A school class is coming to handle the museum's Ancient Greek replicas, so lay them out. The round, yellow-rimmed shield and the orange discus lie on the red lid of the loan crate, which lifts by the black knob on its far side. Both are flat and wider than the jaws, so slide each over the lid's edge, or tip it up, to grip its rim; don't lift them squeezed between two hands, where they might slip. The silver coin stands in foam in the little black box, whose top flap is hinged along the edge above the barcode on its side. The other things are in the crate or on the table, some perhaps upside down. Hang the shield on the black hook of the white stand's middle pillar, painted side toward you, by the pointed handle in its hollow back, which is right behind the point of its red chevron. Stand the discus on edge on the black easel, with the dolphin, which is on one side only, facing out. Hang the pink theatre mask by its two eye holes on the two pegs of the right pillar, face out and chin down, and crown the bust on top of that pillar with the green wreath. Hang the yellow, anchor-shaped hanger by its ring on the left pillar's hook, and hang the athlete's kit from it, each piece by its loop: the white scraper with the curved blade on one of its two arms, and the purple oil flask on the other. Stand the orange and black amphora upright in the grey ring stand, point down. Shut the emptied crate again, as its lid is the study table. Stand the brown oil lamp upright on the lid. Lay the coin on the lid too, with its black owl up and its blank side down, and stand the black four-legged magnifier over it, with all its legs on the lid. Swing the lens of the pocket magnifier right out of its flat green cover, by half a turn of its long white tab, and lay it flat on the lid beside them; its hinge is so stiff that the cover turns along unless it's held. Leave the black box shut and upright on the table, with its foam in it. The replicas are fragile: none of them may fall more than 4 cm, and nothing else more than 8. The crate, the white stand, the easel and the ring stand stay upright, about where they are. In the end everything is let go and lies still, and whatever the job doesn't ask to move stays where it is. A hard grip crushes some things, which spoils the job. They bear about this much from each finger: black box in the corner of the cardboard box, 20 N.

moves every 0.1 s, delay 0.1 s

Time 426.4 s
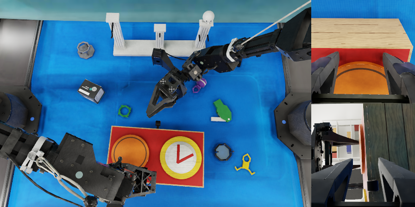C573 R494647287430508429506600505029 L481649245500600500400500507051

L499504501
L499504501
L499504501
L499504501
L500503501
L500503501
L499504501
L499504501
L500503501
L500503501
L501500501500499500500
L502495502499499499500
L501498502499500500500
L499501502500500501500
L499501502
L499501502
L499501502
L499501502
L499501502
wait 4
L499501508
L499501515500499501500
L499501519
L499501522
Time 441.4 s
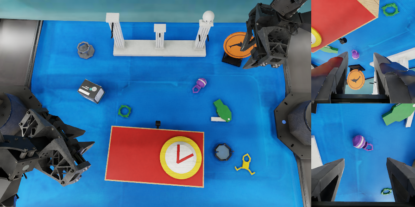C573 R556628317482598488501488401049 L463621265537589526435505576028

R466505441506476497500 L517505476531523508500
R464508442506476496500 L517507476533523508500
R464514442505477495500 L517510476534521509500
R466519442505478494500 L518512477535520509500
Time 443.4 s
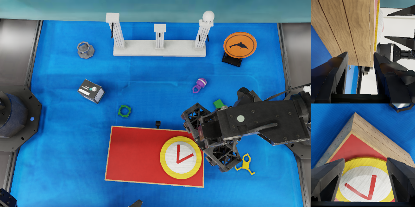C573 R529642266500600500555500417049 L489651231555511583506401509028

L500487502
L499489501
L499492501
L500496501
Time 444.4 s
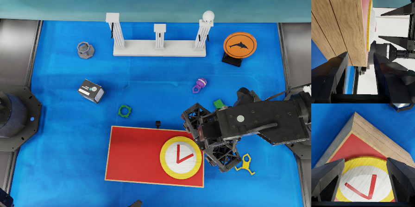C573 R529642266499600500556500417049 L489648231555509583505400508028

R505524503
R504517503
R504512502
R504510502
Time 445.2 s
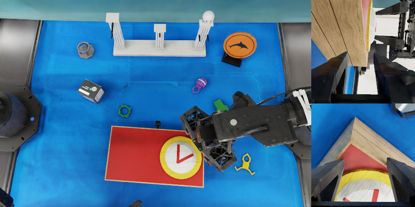C573 R529648267499600500556501417049 L489648231555509583505400508028

R500504499
R501505500
R501505501
R501505501
R501505500
R502505500
R502505500
R502505501
R502505501
R502505501
R502505500
R502505500
R502505500
R502505501
R502505501
R502505501
R502505500
R502505500
R499499499500500500500
R497493499499500501500
R499497500499500500500
R503501500500500499500
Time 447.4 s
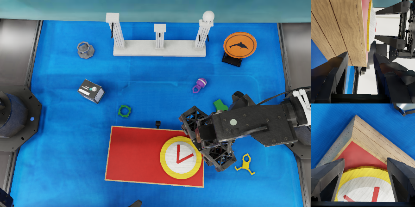C573 R528648266499600500556501417050 L489648231555509583505400508028

R503502501
R503502501
R503502501
R503502501
R503502501
R502501501
hold
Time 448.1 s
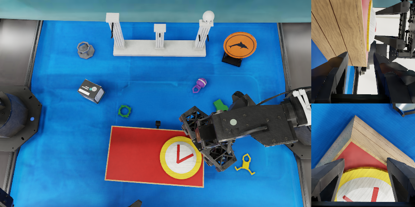C573 R529648267499600500556500417050 L489648231555509583505400508028

hold
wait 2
R494499495
R488499491
R484498489
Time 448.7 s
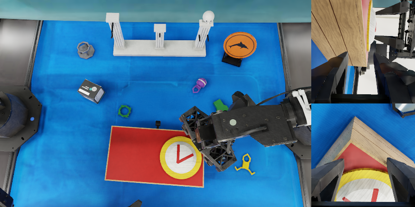C573 R528648266500600500556500417050 L489648231555509583505400508028

R484499488
R485499488
R485499488
R485499488
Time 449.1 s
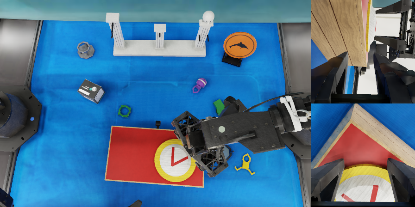C573 R524648263500600500556500417050 L489648231555509583505400508028

R485498487
R485498487
R485499487
R485499487
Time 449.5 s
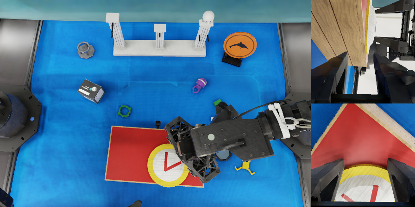C573 R519648260500600500556500417050 L489648231555509583505400508028

R485498488
R485498487
R485499487
R486498486
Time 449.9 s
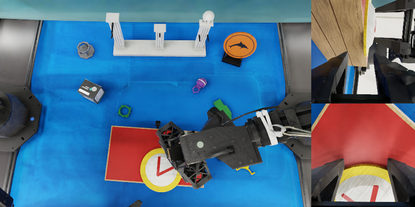C573 R514648257500600500556500417050 L489648231555509583505400508028

R486499487
R492499492
R498500497
R499500498
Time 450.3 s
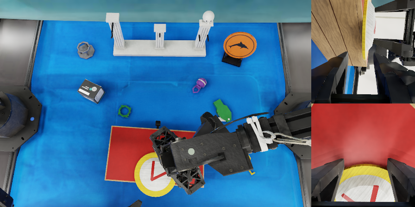C573 R511648255500600500556500417050 L489648231555509583505400508028

R499499498
R500500498
R500500498
R499499498
R499499498
R500500498
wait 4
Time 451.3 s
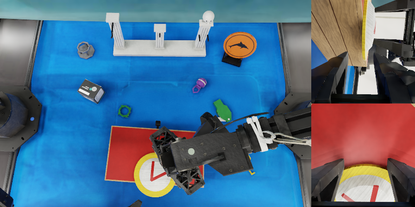C573 R511648255500600500556500417050 L489648231555509583505400508028

hold
L502500509
L505501518
L508500520
L510500519
L509500514500499499484
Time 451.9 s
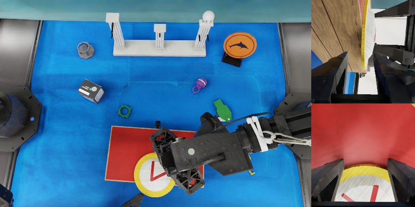C573 R511648255500600500556500417050 L490648236555509583506400507028

L507499511500499499484
L504497507500500500491
L503495504
L502496500
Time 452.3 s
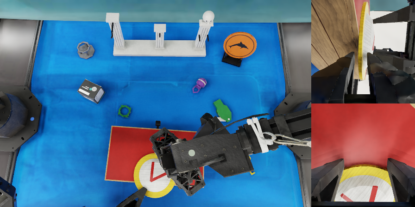C573 R511648254500600500557500418050 L492648239555509583505400507013

L502498497499500499500
L502499497
L501499498
L501500498
L501500498
L501500498
L501500498
hold
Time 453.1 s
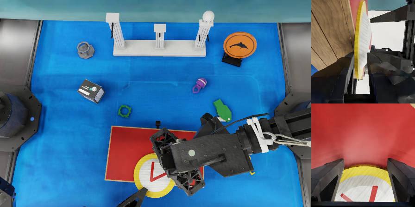C573 R511648254500600500557500418050 L492647239555509583505400508013

hold
hold
hold
hold
L500501500500500501487
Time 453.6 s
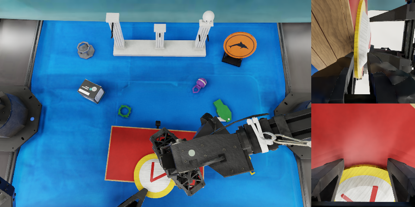C573 R511648254500600500557500418050 L493647239555509583504400508013

L500501500500501501487
hold
hold
hold
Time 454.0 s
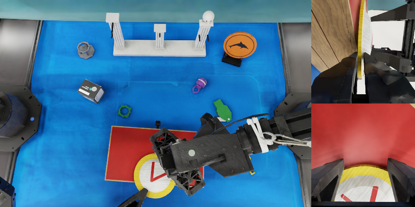C573 R511648254500600500557500418050 L493647239555509583504400508004

hold
hold
hold
hold
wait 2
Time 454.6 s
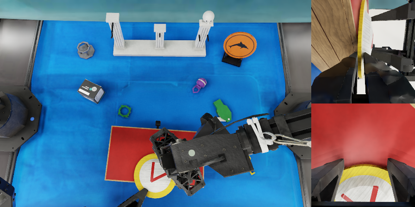C573 R511648254500600500556500417050 L493647239556509582505400508004

hold
R504496503500501500500
R509492507
R508476508 L500487503500499500496
R503461508499500503500 L500475505
R516461516499491505500 L501470514493494495496
R531468524499482507500 L502472523486489490496
